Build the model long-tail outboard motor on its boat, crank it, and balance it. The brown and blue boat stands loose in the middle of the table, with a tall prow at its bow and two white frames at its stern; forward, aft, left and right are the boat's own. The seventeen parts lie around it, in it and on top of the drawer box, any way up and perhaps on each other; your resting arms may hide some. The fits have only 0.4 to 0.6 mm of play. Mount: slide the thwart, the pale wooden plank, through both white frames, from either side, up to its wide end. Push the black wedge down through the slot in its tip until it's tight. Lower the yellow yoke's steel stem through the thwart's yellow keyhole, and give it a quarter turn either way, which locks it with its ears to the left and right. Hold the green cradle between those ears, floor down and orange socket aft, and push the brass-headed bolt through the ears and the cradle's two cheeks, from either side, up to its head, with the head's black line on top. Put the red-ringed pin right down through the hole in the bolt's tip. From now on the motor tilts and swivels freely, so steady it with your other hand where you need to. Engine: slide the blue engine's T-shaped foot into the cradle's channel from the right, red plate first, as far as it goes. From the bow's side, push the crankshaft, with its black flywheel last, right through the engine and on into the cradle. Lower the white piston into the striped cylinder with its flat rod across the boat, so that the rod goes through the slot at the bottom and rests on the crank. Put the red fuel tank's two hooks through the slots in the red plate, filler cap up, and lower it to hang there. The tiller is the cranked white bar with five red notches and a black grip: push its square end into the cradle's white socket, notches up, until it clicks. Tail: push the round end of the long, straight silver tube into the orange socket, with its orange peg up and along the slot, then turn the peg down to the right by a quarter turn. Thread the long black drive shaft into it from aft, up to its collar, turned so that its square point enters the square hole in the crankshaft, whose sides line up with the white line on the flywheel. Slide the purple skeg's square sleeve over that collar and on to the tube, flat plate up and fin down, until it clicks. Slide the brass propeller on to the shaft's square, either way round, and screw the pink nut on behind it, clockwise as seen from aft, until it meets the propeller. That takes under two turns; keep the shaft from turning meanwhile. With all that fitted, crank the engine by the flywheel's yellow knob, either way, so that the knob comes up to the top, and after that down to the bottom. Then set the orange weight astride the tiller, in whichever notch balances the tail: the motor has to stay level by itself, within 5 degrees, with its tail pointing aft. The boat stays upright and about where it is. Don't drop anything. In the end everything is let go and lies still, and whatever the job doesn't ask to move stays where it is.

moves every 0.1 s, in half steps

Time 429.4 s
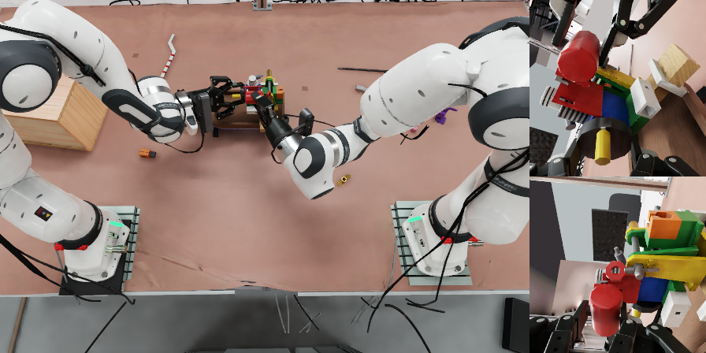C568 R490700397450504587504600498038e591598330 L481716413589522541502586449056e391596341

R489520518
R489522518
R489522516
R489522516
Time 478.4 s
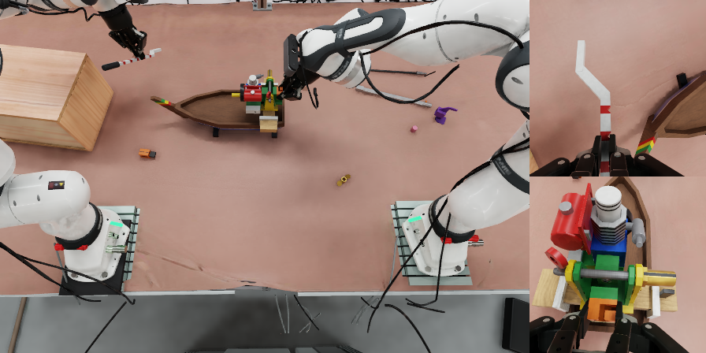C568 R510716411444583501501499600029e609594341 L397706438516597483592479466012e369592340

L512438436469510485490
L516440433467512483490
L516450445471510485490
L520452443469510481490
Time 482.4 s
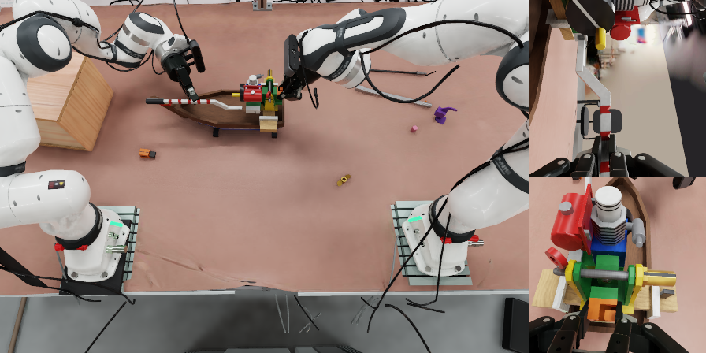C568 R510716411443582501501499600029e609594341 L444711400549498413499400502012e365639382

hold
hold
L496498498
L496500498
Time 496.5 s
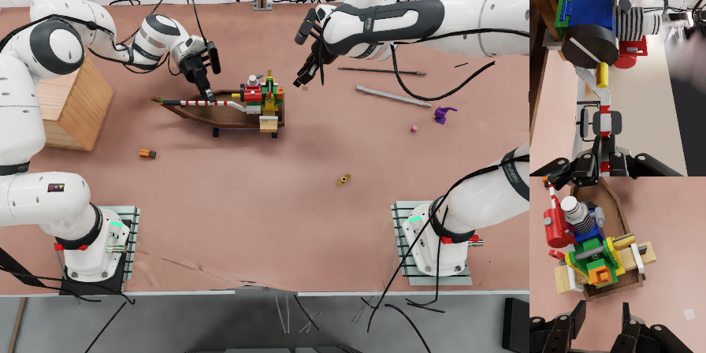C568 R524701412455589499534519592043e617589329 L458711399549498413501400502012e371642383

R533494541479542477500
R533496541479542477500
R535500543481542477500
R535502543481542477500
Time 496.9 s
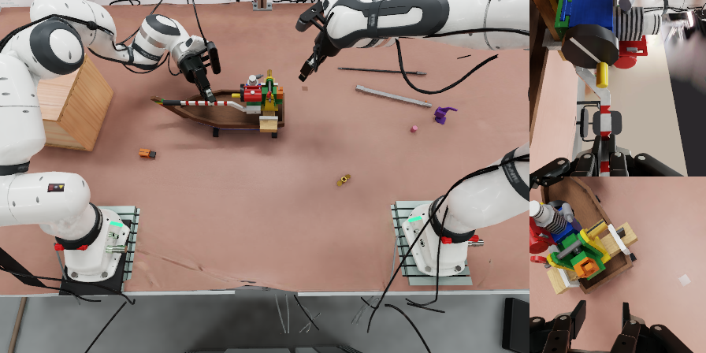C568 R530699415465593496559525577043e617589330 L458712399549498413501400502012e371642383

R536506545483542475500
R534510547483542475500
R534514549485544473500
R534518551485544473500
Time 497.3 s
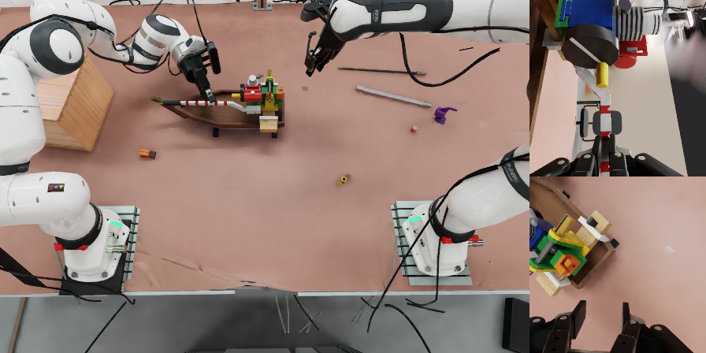C568 R536698417473596494576525561043e618589331 L458711399549498413501400502012e371642383

R534520551487544474500
R534522551487544474500
R536524551489544474500
R536524551491544474500
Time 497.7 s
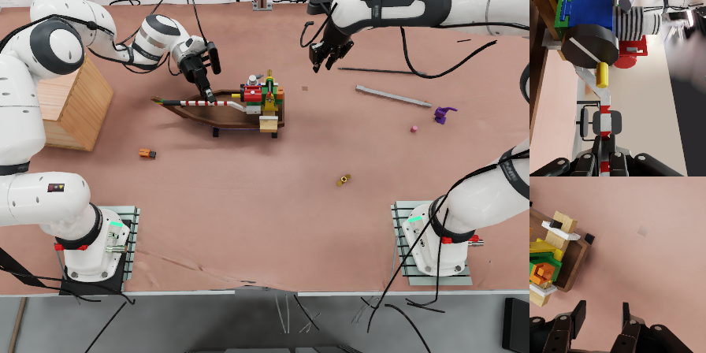C568 R542699420483598492590519538043e617590334 L458711399549498413501400502012e371642383

R538526549493544472500
R538526549493544472500
R538528547495546472500
R538530547497546472500
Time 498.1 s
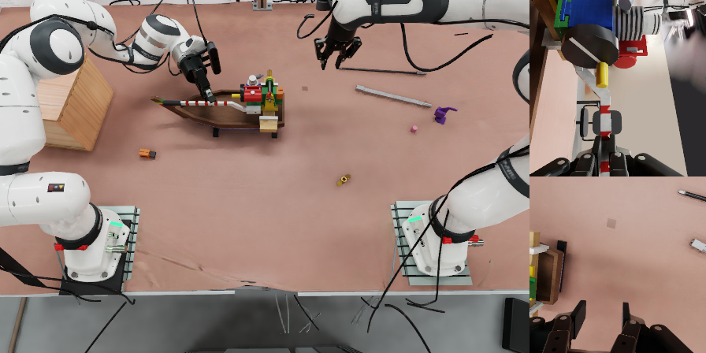C568 R550700424494599489599508510043e616591337 L458711399548498413501400502012e371642383

R540532547499544470500
R540532547499544470500
R542534548499544468500
R542536548501544468500
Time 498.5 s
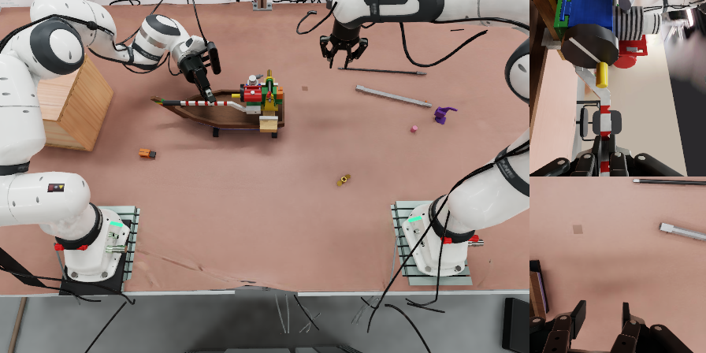C568 R557702426504599487599494485043e615592340 L458711399548498413501400502012e371642383

R544538548503544468500
R544540548505544468500
R546540546505544468500
R548542546507542468500
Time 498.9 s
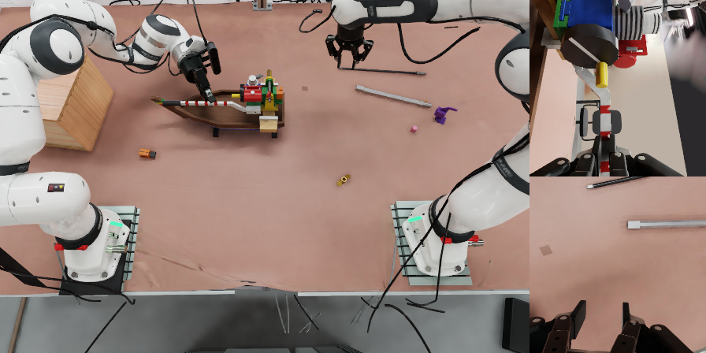C568 R564705428513598486592483464043e614594343 L458711399548498412500400502012e371642383

R548542546509542468500
R550544544509542466500
R551546542511542466500
R551546542511542466500
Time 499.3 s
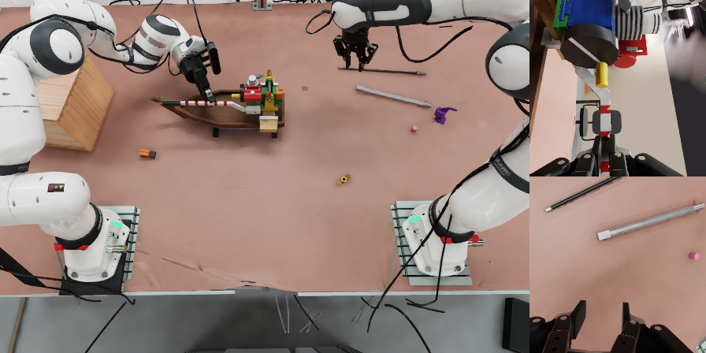C568 R572709430522596484577472443043e612595346 L458711399548498412500400503012e371642383

R551548542513540466500
R553548542513540464500
R553550542515540465500
R553552542517540465500
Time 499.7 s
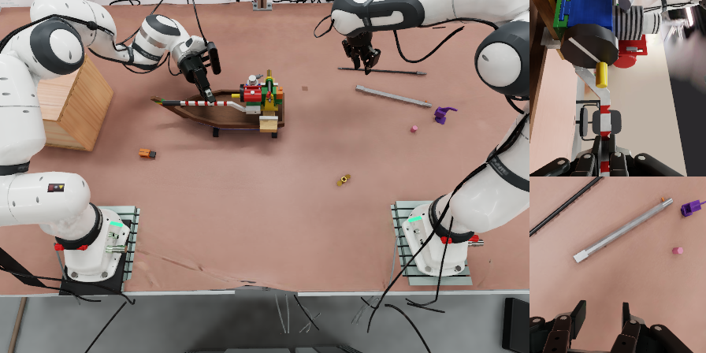C568 R581714432533593482554466423043e610598349 L458711399548498412500400503012e371642383

R555554540519538465500
R555554540519538465500
R557556538519536465500
R557556536521536463500
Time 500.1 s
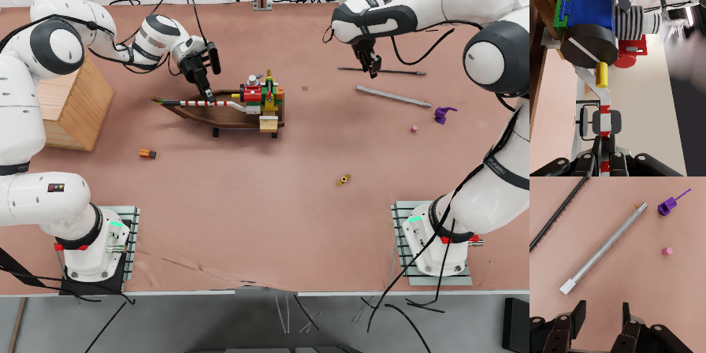C568 R589720433542589480530466411043e608601352 L458711399548498412500400503012e371642383

R557558536523536463500
R557560534523534463500
R557560534525534463500
R557562534525532463500
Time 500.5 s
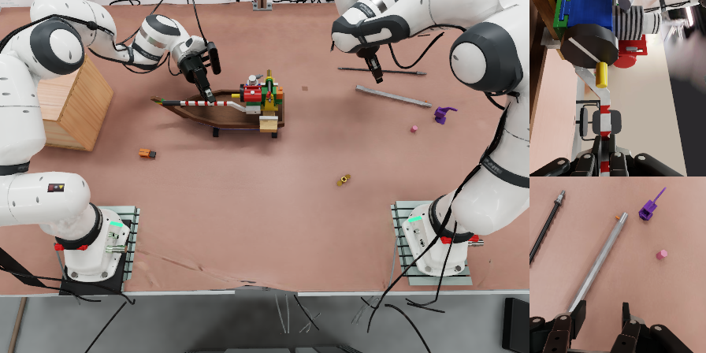C568 R597725434550584479507472404043e605603355 L458711399548498412500400503012e371642383

R557562532527532463500
R557564532527530463500
R557566532529528463500
R553564534527526465500
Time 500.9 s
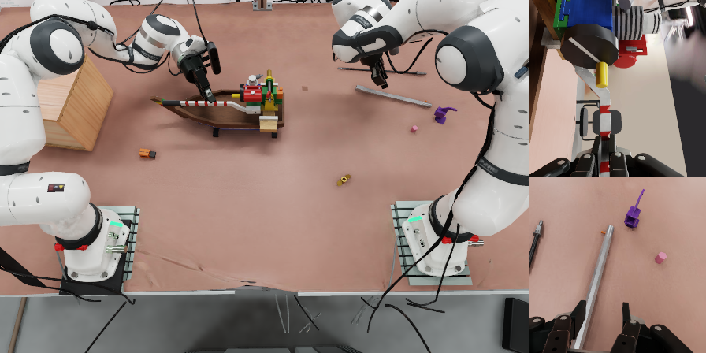C568 R606733434559577477481486403043e601608359 L458711399548498412501400502012e371642383

R539554533521516471500e475550539
R533550533517508479500e483544535
R529546531511502484500
R527542527508498488500
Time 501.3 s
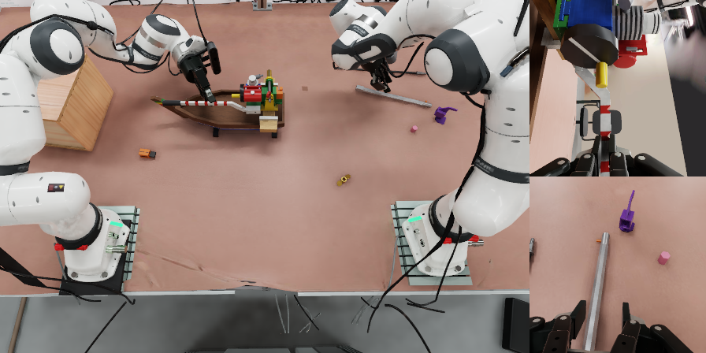C568 R611738434564573477471495404043e599611361 L458711399548498412501400502012e371642383

R527540529506496492500
R525540529506496492500
R523542527506494494500
R523542527506494494500
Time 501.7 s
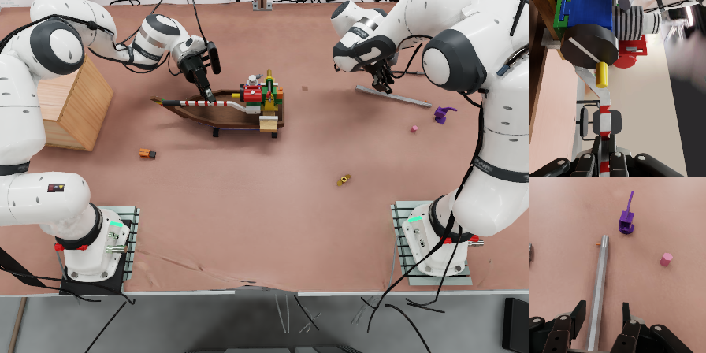C568 R613739434565572476469497405043e599612362 L458711399548498412501400502012e371642383

R523544525506494494500
R521542523506494494500
R519538523504492496500
R515534523504492496500
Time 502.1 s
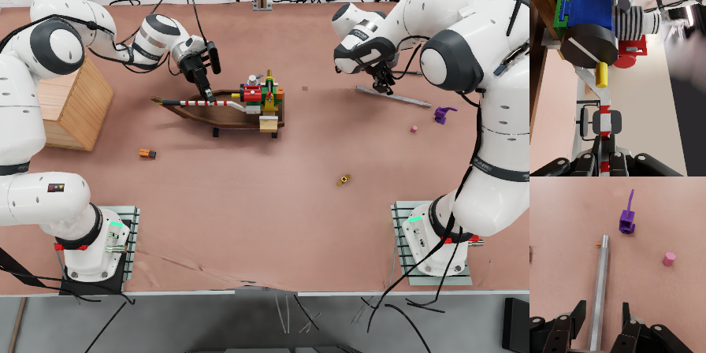C568 R615741434566571476468498405043e598613363 L458711399548498412501400502012e371642383

R513530522504492496500
R511528522504492496500
R511528522504490496500
R511528522504490496500
R507528516502494498500
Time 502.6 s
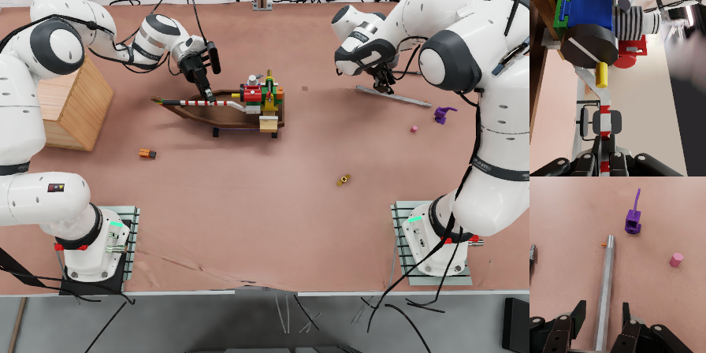C568 R616742435567571479470499405043e598614363 L458711399548498412501400502012e371642383

R504522510
R500512506
R496500506
R494494506
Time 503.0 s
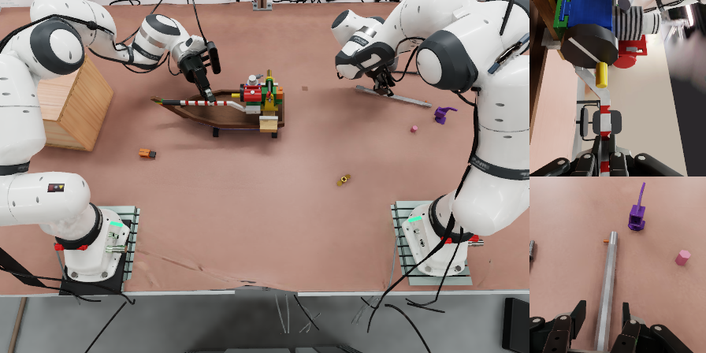C568 R617746436568571480472500404043e598616365 L458711399548498412501400502012e371642383

R494492506
R498494502
R500494498
R502496496
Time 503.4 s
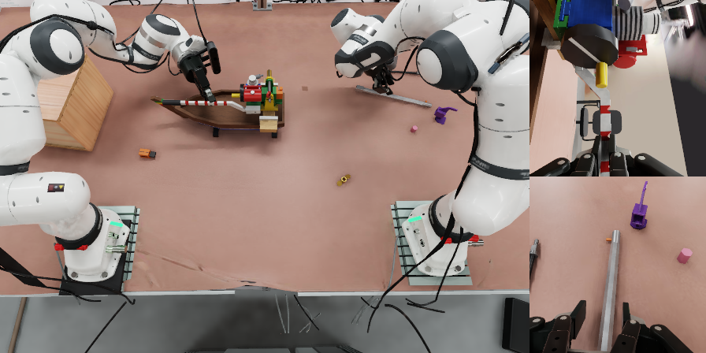C568 R616745437568571480472500404043e598616365 L458711399548498412501400502012e371642383

R502496496
R500496496
R500496496
R500498496
hold
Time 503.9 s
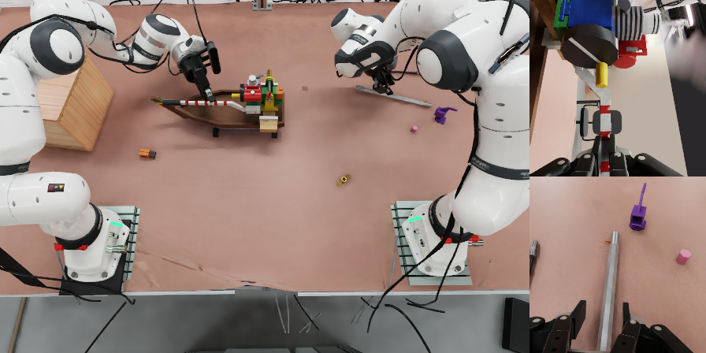C568 R616745437568571480471500404043e598616365 L458711399548498412501400502012e371642383

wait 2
R510510494
R520520491
R528530489
R532536489
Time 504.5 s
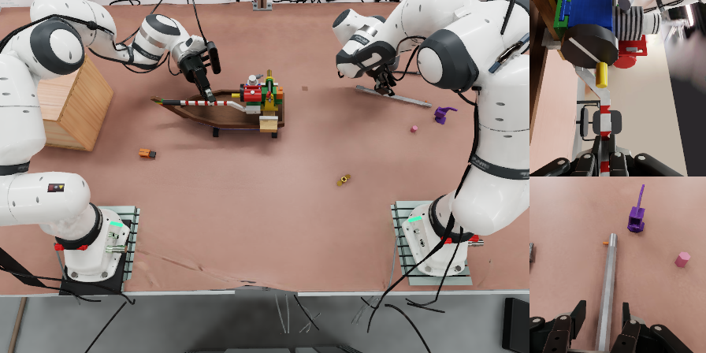C568 R618746436568570478470499404043e599616366 L458711399548498412501400502012e371642383

R528536493
R524534495
R520530497
R518528499
